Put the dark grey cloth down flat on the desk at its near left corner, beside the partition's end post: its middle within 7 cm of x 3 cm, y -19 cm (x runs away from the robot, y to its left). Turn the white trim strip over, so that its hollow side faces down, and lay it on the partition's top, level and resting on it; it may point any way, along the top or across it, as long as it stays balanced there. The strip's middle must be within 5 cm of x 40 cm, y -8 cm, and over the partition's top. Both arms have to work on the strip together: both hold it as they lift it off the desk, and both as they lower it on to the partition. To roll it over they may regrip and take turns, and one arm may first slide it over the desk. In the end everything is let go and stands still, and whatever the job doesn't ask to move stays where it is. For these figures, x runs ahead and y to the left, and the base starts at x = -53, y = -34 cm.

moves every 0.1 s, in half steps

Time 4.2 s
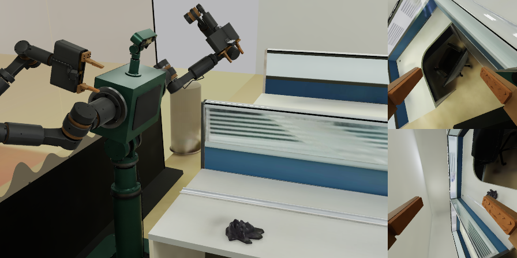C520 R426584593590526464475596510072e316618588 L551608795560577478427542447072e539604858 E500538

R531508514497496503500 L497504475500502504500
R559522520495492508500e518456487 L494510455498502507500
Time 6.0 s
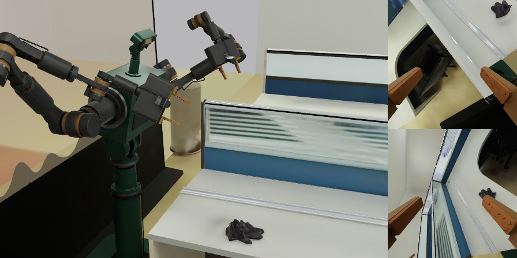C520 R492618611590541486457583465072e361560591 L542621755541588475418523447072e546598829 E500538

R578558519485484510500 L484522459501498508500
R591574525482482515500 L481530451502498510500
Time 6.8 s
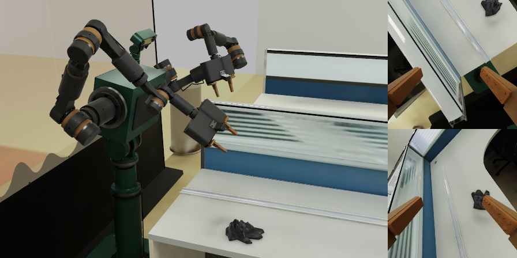C520 R532650623576565494451552430072e423552604 L532637732528593478419511442072e547599809 E500538

R576578537478484532500 L470548449504492509500
R565566535479486529500 L472546455504494509500
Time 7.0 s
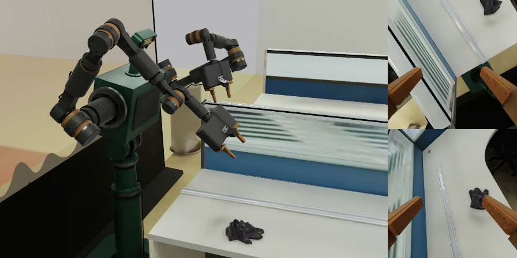C520 R539658627568573493449541424072e434553620 L529642727526595480421509440072e547600803 E500538

R554558535483486528500 L473544459503494507500
R549554533485486527500 L475544463503492507500
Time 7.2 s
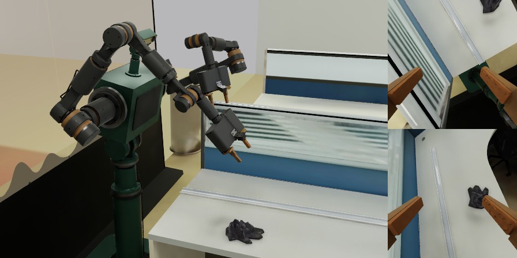C520 R544664631560579493450531419072e441556636 L526646722524595481422507438072e547601798 E500538

R545554532486486529500 L475546463503492507500
R543558539484486530500 L472554460504492509500
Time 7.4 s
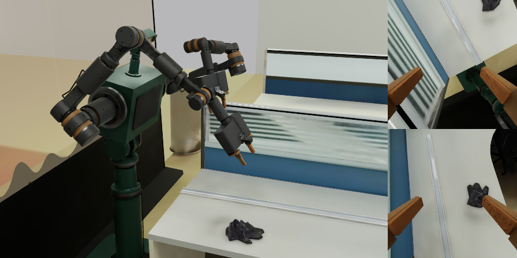C520 R549670634551585492451521416072e449563648 L523651718521596483424505435072e546603794 E500538

R543562544484484530500 L469560458504490509500
R538564549486482529500 L466568455504488509500
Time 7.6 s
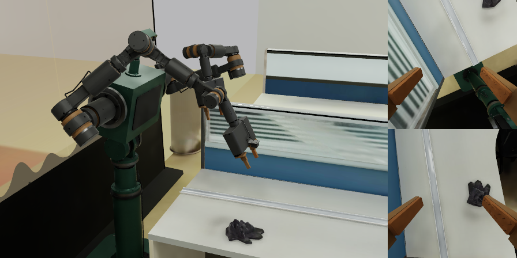C520 R552675638544589490453514413072e454570655 L521656715519597484426504433072e546605790 E500538

R537564552485482527500 L465574454504486509500
R537566557486482525500 L463584454505484507500
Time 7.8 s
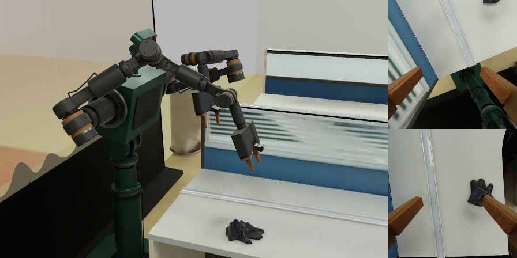C520 R557683645533593487459502409072e462582660 L517666708517598487431502428072e544609782 E500538

R539566558488482520500 L461590455505482507500
R538558549492488512500 L464584462505484507500
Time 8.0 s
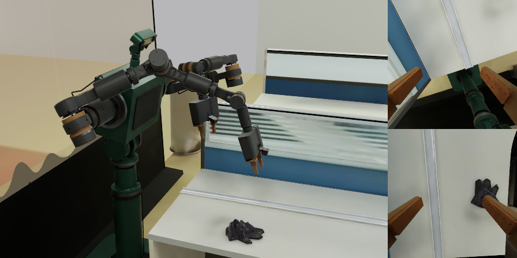C520 R561689650528595485464496407072e468591661 L513675704515598489436502423072e542613776 E500538

R539550541496494506500 L471574468504486505500
R531534525 L481550479501490504500
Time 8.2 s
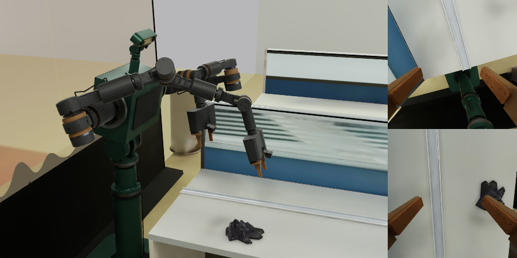C520 R564692653527595484465495406072e471597660 L511681701514599491439501421072e541616773 E500538

R520524514 L487532490501494502500
R509512507 L496516495
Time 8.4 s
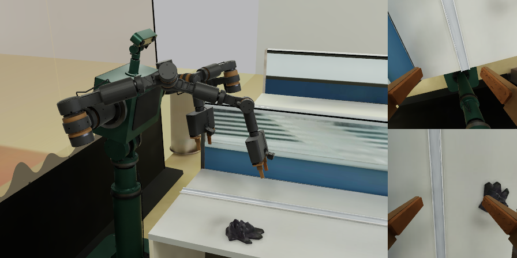C520 R566695655527595484466494406072e473601660 L509684700514599491441501419072e541618771 E500538

R503506501 L497504499
hold
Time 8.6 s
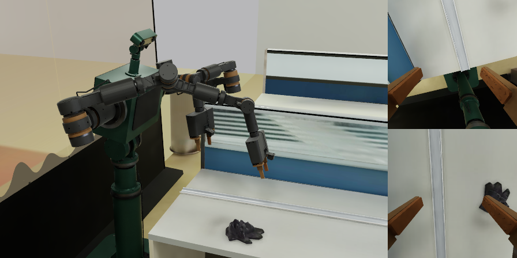C520 R567695655527595485466494406072e474602659 L509685700514599492441501419072e541618771 E500538

hold
R501502502e504504499
R505506509e507512495
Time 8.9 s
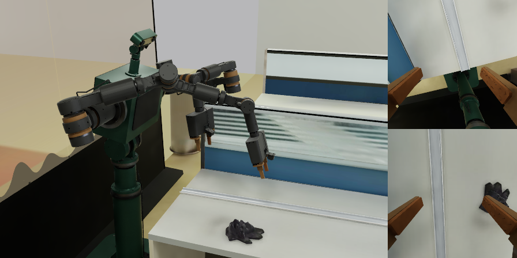C520 R567695655527595484466494406072e474602659 L509685700514599492441501419072e541618771 E500538

R511510513501498502500e513522489
R516514520503494503500e517534483
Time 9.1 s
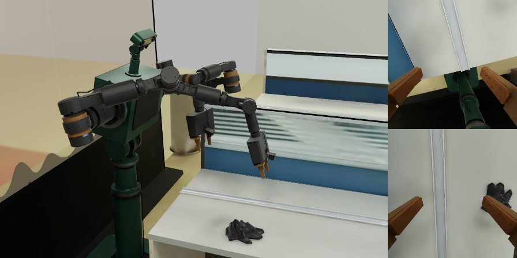C520 R568696658526595485467494406072e475605658 L509685700514599492442501419072e541618771 E500538

R520518524503494503500e520542479
R522522524503496501500e523552476
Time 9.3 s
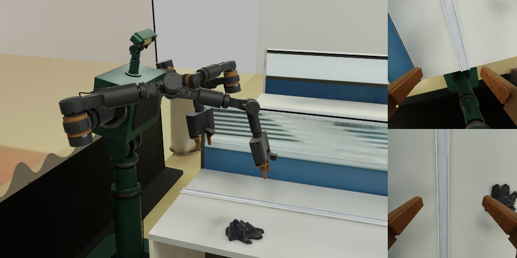C520 R570698660526596487469495405072e478610656 L509685700514599492442501419072e541618771 E500538

R521528526503494501500e522560474
R519530527503494501500e521570472
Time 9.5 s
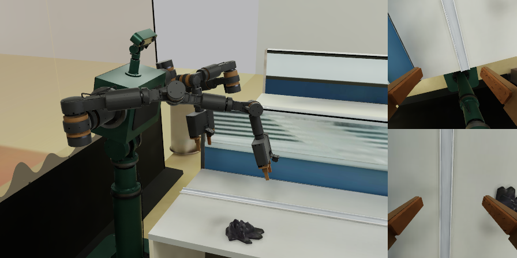C520 R573701663526596488472496404072e480616653 L509685700514599492442501419072e541618771 E500538

R516530526503496501500e520578473
R511532522e516584470
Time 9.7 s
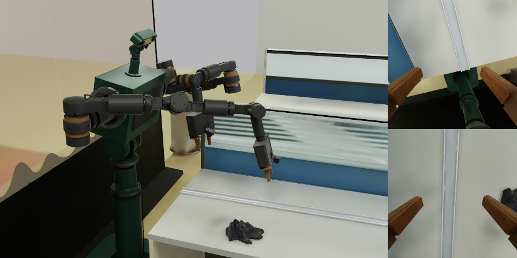C520 R574703665525596488473495404072e482622651 L509685700514599492442501419072e541618771 E500538

R505534519504500500500e511586472
R499534513e506586476
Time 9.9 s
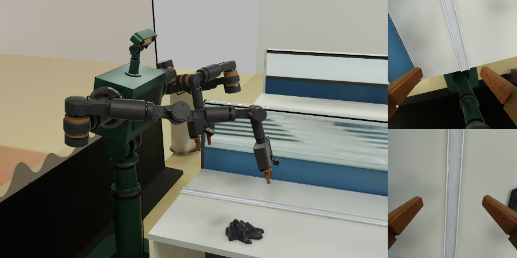C520 R574706667526596490473497404072e483631648 L509685700514599492442501419072e541618771 E500538

R493532509e502592478
R486534514504502499500e495596476
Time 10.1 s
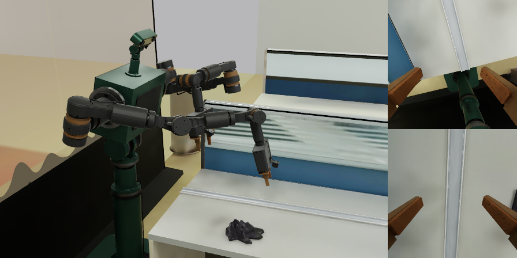C520 R573710669526596490473497404072e483643646 L509685700514599492442501419072e541618771 E500538

R481532507503504497500e490590474
R478530498501504497500e488584479
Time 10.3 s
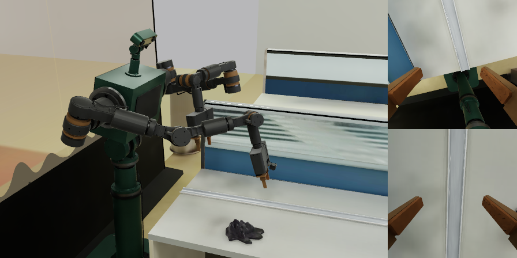C520 R571713669527596490471498404072e482652644 L509685700514599492442501419072e541618771 E500538

R475526497501506497500e484576487
R472524500501506497500e481566490
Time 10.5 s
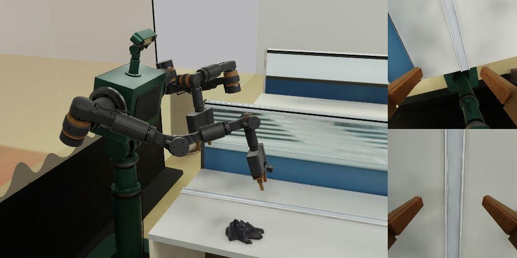C520 R569714669527596490470499405072e480658643 L509685700514599492442501419072e541618771 E500538

R474520499501504497500e482556492
R477516496502504499500e485544495
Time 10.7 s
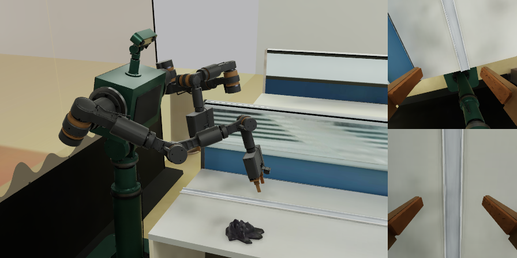C520 R566717669528596490468500405072e478665641 L509685700514599492442501419072e541618771 E500538

R481512496e489532498
R491508499500502500500e494518500
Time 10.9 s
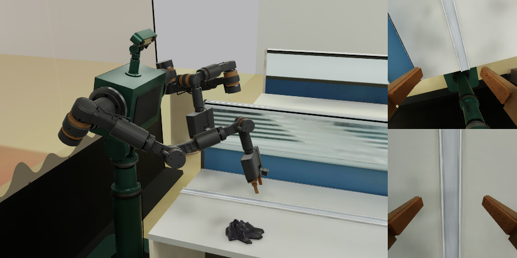C520 R564718669528596490467500406072e477668641 L509685700514599492442501419072e541618771 E500538

R497504499e498506501
hold
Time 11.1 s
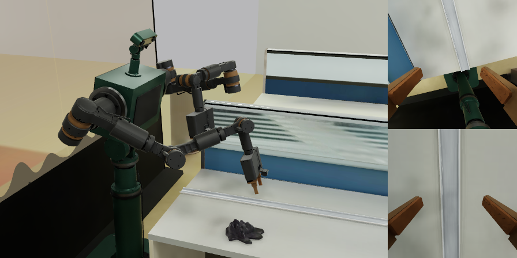C520 R564718668528596490467499406072e477668641 L509685700514599492442501419072e541618771 E500538

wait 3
L495506498e496496495
L477520490503500501500e485480484
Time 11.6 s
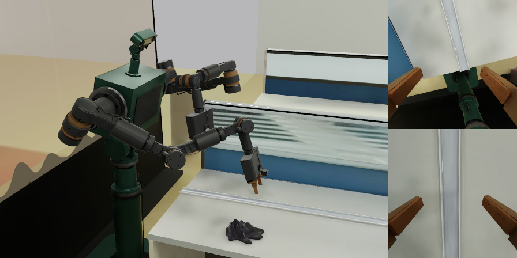C520 R564718669528596490467500406072e477668641 L509685699514599491442501419072e540618770 E500538

L457540484503500503500e471462468
L448556482503496503500e456448459
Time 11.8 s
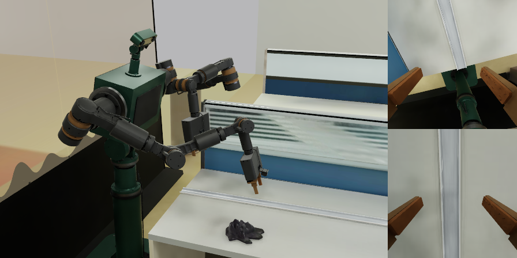C520 R564718669528596490467500406072e477668641 L502691697511599493442501418072e536613766 E500538

L450570483507492502500e442442450
L465578486506488500500e430440446
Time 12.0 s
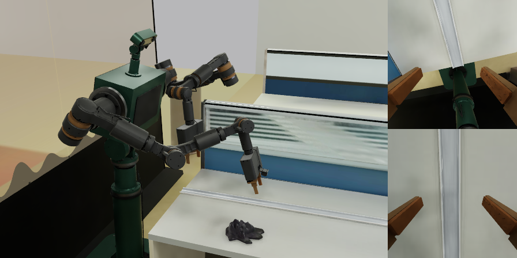C520 R564718669528596490467500406072e477668641 L497699695510599495445502416072e530607761 E500538

L487580488503482497500e425442450
L508576488500478496500e422448453
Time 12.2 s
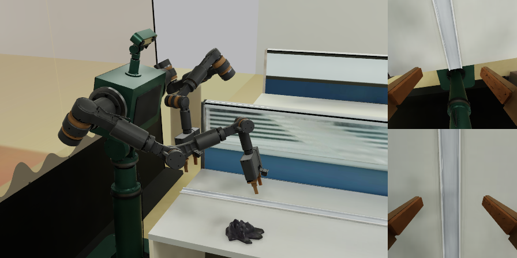C520 R564718669528596490467500406072e477668641 L495706694510599496450502414072e524602757 E500538

L527566487497478493500e426458458
L541550489495480491500e436468467
